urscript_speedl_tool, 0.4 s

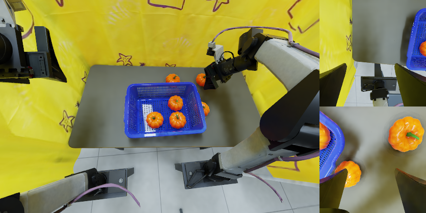R 268 447 347, -40 86 32, 74 9 67, 87. L -286 247 193, -6 86 50, 99 1 10, 87. Camera 564, 4 90 43, 100 -5 0

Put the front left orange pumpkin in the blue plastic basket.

speedl(in_tool([-0.049, -0.110, -0.027, 0.60, 0.12, -0.88]), a=5) # right
rq_move(0) # right
speedl(in_tool([0.000, 0.000, 0.000, 0.00, 0.00, 0.00]), a=5) # left
rq_move(0) # left
